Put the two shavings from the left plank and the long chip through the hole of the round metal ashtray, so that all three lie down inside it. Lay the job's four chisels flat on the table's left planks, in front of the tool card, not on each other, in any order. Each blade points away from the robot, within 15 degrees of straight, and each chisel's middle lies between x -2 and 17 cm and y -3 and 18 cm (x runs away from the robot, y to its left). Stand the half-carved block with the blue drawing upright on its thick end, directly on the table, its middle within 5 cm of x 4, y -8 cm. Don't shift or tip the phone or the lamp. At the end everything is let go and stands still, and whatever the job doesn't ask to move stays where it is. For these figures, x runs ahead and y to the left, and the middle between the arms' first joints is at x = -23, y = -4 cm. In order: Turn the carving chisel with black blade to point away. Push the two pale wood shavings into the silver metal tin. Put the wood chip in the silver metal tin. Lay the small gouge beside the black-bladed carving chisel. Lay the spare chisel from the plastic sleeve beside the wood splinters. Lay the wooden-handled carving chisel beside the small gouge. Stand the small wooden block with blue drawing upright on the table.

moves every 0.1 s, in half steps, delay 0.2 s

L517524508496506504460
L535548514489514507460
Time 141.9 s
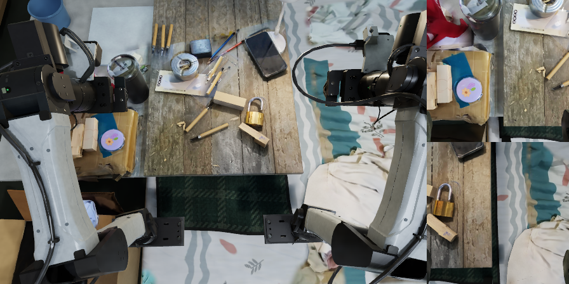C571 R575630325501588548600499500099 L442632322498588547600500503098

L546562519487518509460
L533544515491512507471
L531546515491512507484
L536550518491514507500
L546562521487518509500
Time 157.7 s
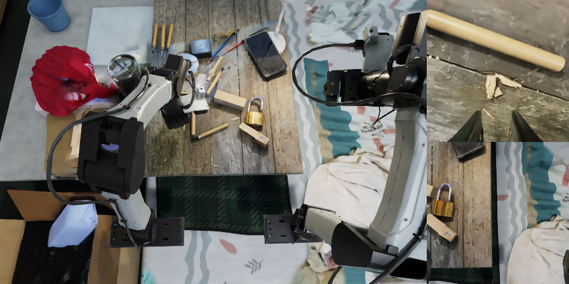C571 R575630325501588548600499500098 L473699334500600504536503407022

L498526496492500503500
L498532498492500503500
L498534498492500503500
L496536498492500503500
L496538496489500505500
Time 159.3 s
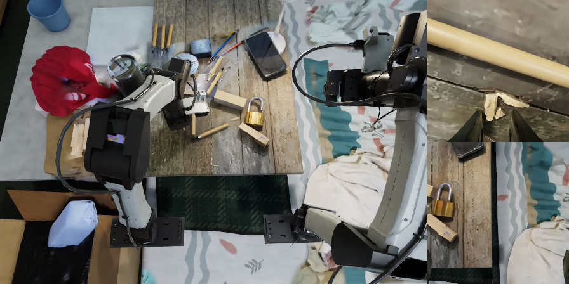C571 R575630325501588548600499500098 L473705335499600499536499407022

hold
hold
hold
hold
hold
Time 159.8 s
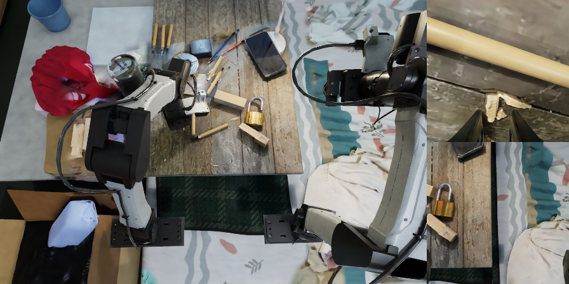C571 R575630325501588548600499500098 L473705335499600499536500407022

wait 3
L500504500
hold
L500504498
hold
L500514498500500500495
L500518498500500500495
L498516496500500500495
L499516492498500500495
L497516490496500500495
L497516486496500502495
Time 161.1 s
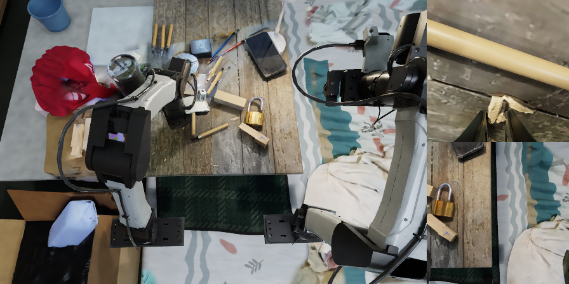C571 R575630325501588548600499500098 L473706336499600501536501407016

L497516486496500502495
L495516485496500502495
L495516485496500502495
L495516485496500502495
L495516485496500502508
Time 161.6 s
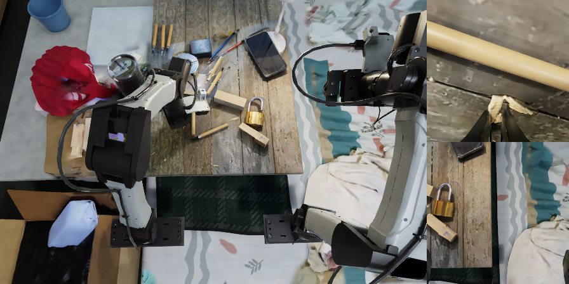C571 R575630325501588548600499500098 L473706337499600501536501407011

L495516485
L495514485
L495514485
L500500500500500500500
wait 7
L503466510512500497500
L504432519523500494500
L504424521525500494500
L504424517525500494500
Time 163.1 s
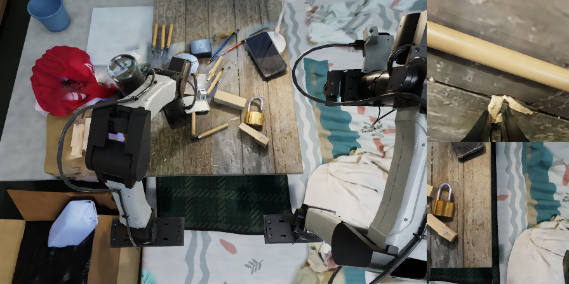C571 R575630325501588548600499500098 L473705337499600502536502407011

L504430543519500496500
L503428571517500496500
L504436595519500496500
L500462595514500497500
L500482574506500499500
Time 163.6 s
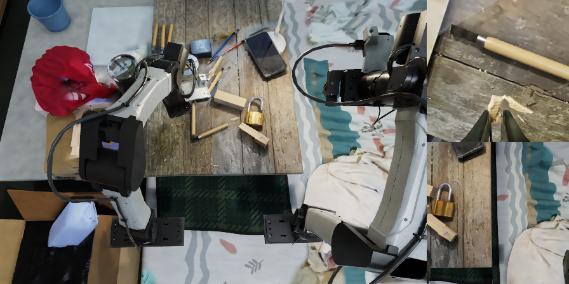C571 R575630325501588548600499500098 L475692346502599516536514408011

L498486574506500499500
L500484582510500499500
L498484580510502497500
L498490578510502499500
L498492576510502499500
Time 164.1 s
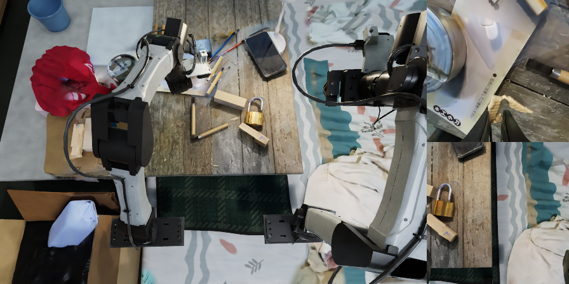C571 R575630325501588548600499500098 L476690364503597522537519409011

L499492572508500497500
L497492548
L496494542506500499500
L498496536
L498498536
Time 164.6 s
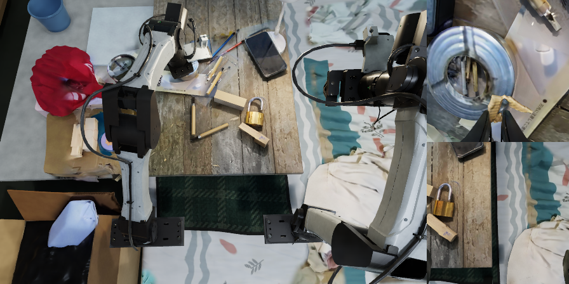C571 R575630325501588548600499500098 L476690378504596527537524410011

L497500530504500498500
L495500526
L496496524
L497494526
L496494524504502498500
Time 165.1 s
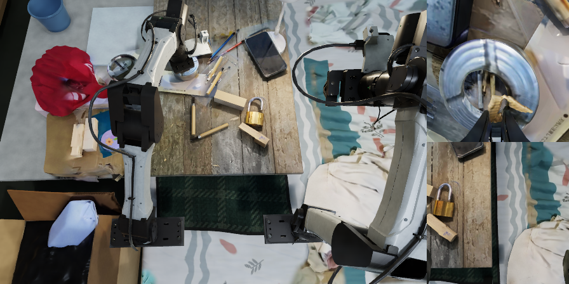C571 R575630325501588548600499500098 L477692383504596529537525410011

L496496520
L494496516
L495494510
L495492506
L498492504
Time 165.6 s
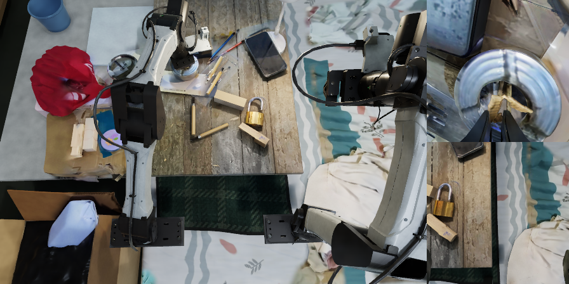C571 R575630325501588548600499500098 L477693387504595530536527411011

L496492504
L496494502
L498494502
L500494502
L504496500
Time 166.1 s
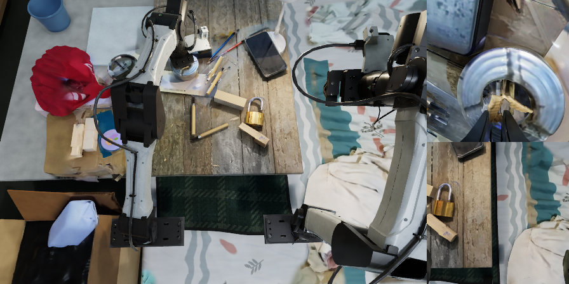C571 R575630325501588548600499500098 L476692388504595531536527411011

hold
hold
hold
hold
hold
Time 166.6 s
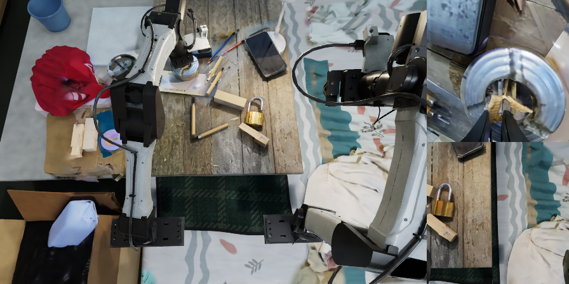C571 R575630325501588548600499500098 L476692388505595531536527411011

L498510500
L498516502
L498520502498498502500
L496528500
L494530499
L494526501
L494520499
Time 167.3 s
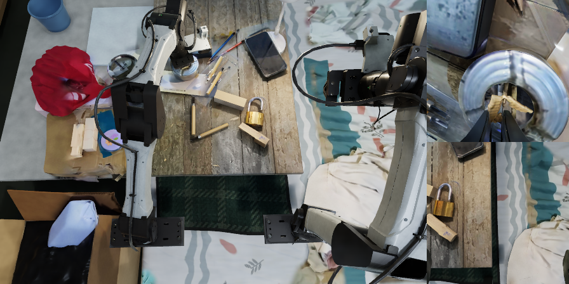C571 R575630325501588548600499500098 L476693389505595531536527411011

L492520495496498504500
L493522493496498504500
L493520493496498504500
L493516493
L493514493496498504514
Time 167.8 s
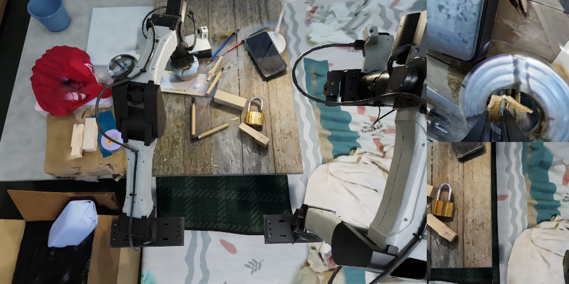C571 R575630325501588548600499500098 L476695390505595531536528411011

L493514493496498504507
L494512495
L494508495
L496504498
hold
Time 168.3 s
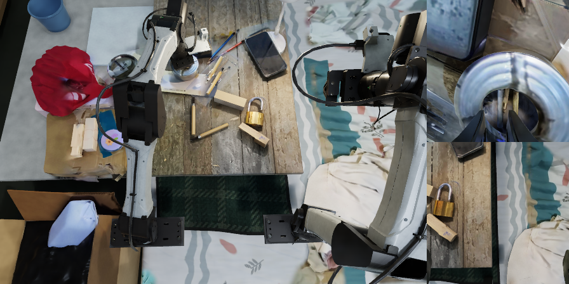C571 R575630325501588548600499500098 L476696389504595530536527411018

hold
hold
hold
L502496502
L502496502
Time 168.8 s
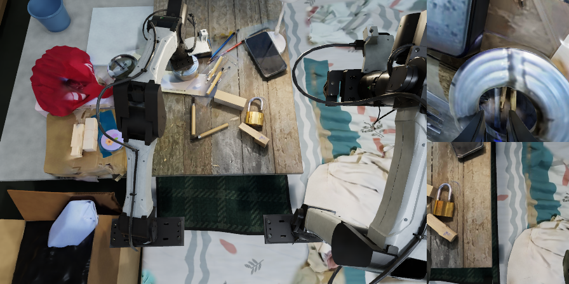C571 R575630325501588548600499500098 L475697389503596529536526411018

L502496502
L502496502
L502496502
L502496502
L502496502
L502496502
L502496502
L502496502
L502496502
L502496502
L502496502
L502496502
L502496502
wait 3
L502464504508500499500
L501430506516500498500
L501422506516500498500
L501416506518500498500
L520428482510500499507
L540442458502502500507
L555454435494502499500
L550466445
L550474443494502499500
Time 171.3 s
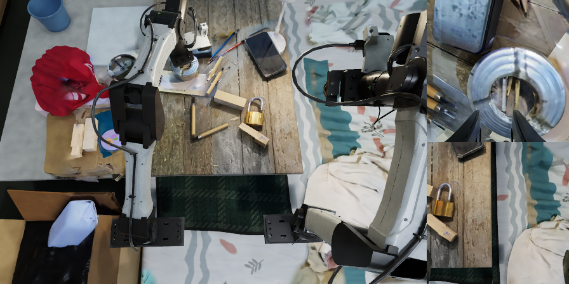C571 R575630325501588548600499500098 L477689387503594533537529412025

L549480435492500501500
L556480423490500503500
L546476442
L546476442494500501500
L545482436492498501500
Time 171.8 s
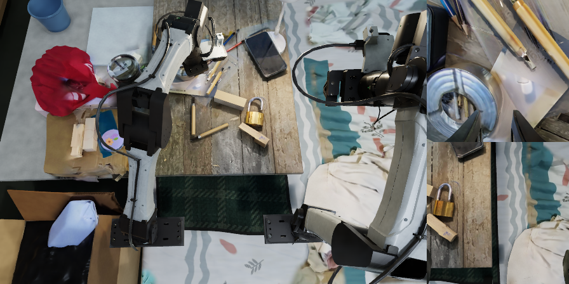C571 R575630325501588548600499500098 L489688376503597525535522409025

L552486427490498501500
L544482440
L542484440494500499500
L543486434492500499500
L552490423490500501500
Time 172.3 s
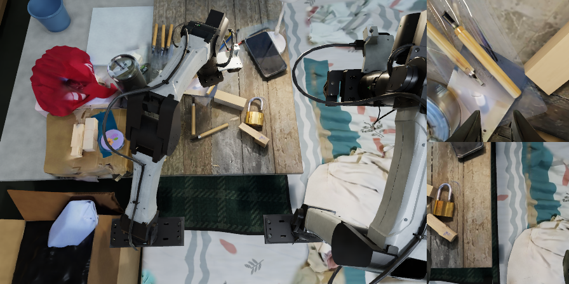C571 R575630325501588548600499500098 L498689366502598518534516407025

L545486438494500499500
L544490440492500499500
L543494436492500499500
L547500430490500499500
L543498436490502497500
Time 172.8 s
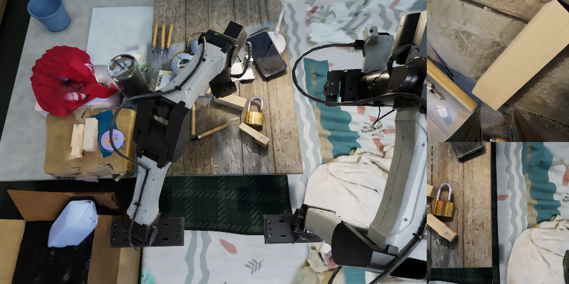C571 R575630325501588548600499500098 L507691356501599512534511406025

L534502447492500497500
L523508456494498497500
L518512458494500497500
L520510462
L517504468496502496500
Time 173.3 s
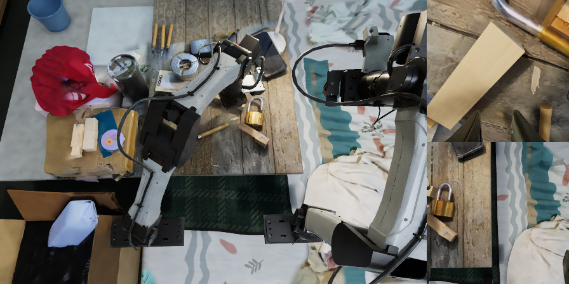C571 R575630325501588548600499500098 L514695347499600506533506406025

L515500471
L515498473
L515502473498502498500
L515502471
L515502473496502498500
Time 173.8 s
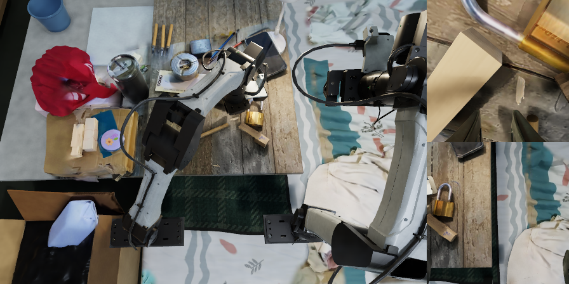C571 R575630325501588548600499500098 L516698344500600504533504406025

L508500477
L506498481
L504498480
L504500480
L504500480
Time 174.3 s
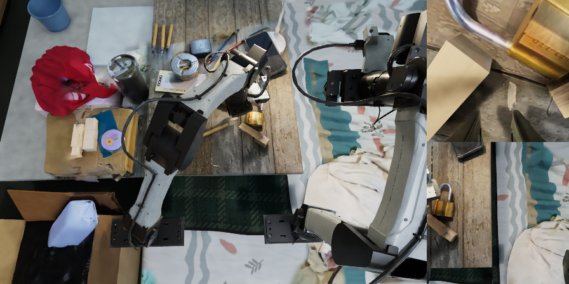C571 R575630325501588548600499500098 L518698343500600504534503406025

L504498480
L503496486
L503490492
L502488498
L502488500
L502492502
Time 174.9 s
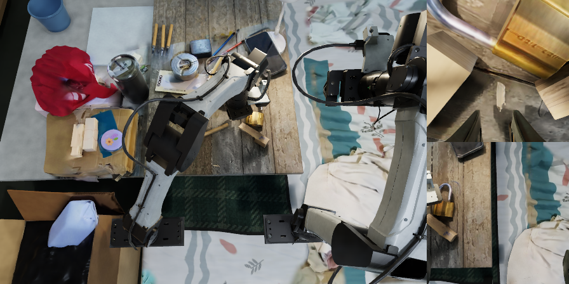C571 R575630325501588548600499500098 L518700341500600501533501406025

hold
hold
hold
L500512500
L502522498496500502500
L500528496494500501500
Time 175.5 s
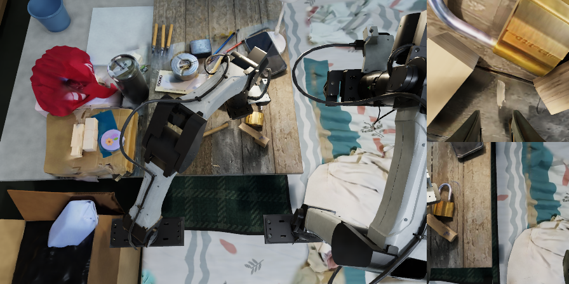C571 R575630325501588548600499500098 L519698341501600503533502406025

L500526496494500501500
L500532496494500503500
L499538494491500505500
L499542494491500505500
L499548494489500505500
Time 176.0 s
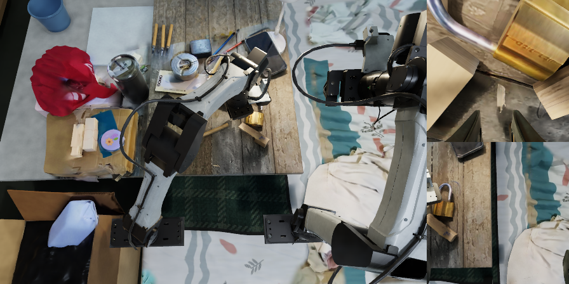C571 R575630325501588548600499500098 L519699341502600503533502406025

L497554492489500507500
L497550492489500507500
L497544494491500505500
L497538494491500505500
L495538493491500505500
L495538493491500505500
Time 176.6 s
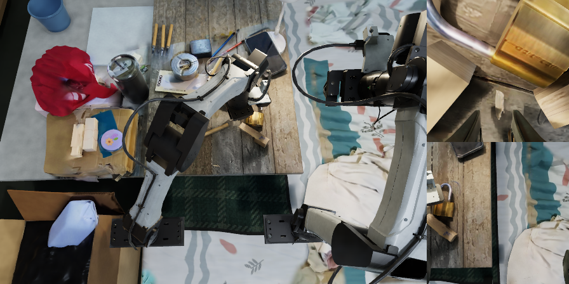C571 R575630325501588548600499500098 L520701341502600502533501405025

L495538493491500507500
L495532493493500505500
L496516498
hold
hold
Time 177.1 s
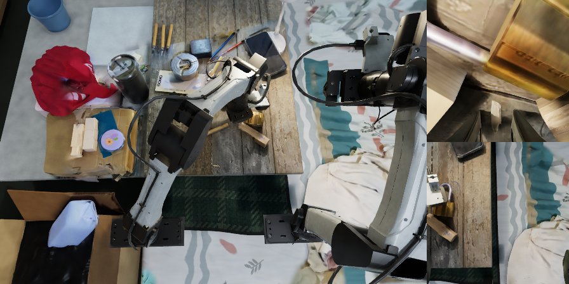C571 R575630325501588548600499500098 L519705340500600498533498406025

hold
L500500500500500500495
L500500500500500500495
L500500500500500500494
L500500500500500500494
L500500500500500500494
L500500500500500500494
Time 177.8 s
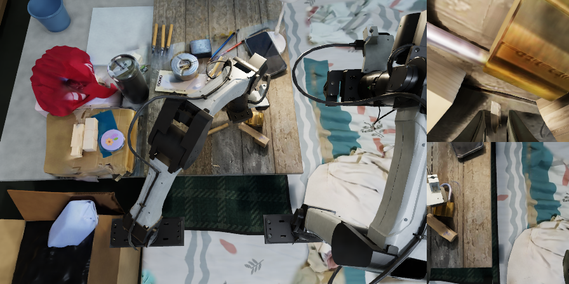C571 R575630325501588548600499500098 L519705340500600498533498406017

L500500500500500500495
L500500500500500500495
L500500500500500500495
L500500500500500500495
L500500500500500500495
